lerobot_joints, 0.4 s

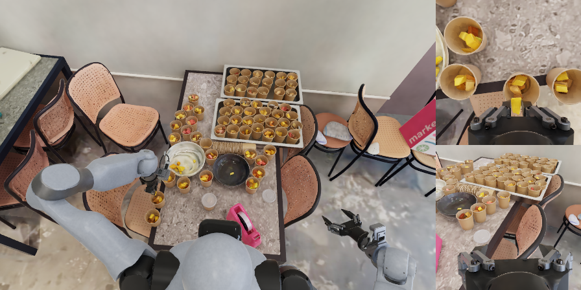R joints -132 49 109 122 50 -36 -54, 300 -455 262, 75 29 -60, 37 -93 1, 90. L joints 108 40 -51 -108 -35 24 48, 401 319 105, 0 5 -100, -99 14 1, 18. Camera -101 6 1298, 56 2 -83, 7 -100 2
{"right_j1.pos": -131.6, "right_j2.pos": 49.2, "right_j3.pos": 109.4, "right_j4.pos": 121.6, "right_j5.pos": 50.2, "right_j6.pos": -36.0, "right_j7.pos": -54.3, "right_grip.pos": 100, "left_j1.pos": 107.8, "left_j2.pos": 40.2, "left_j3.pos": -50.6, "left_j4.pos": -108.3, "left_j5.pos": -34.5, "left_j6.pos": 24.2, "left_j7.pos": 48.3, "left_grip.pos": 20}

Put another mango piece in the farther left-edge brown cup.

{"right_j1.pos": -131.6, "right_j2.pos": 49.2, "right_j3.pos": 109.4, "right_j4.pos": 121.6, "right_j5.pos": 50.2, "right_j6.pos": -36.0, "right_j7.pos": -54.3, "right_grip.pos": 100, "left_j1.pos": 106.7, "left_j2.pos": 39.6, "left_j3.pos": -49.8, "left_j4.pos": -110.4, "left_j5.pos": -34.0, "left_j6.pos": 25.3, "left_j7.pos": 47.1, "left_grip.pos": 12}
